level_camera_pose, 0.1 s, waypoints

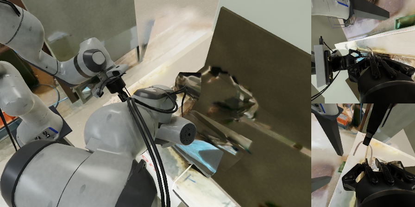R -38 842 451, -40 72 57, 54 -32 78, 33. L -107 818 464, 48 70 -52, -32 70 64, 6. Camera 972, 0 85 52, 100 1 0
R490711363460572557554468578033 L473705366548570448468570564006

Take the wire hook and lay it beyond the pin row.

R489713365461572557553467578033 L473705366548571448468569564000
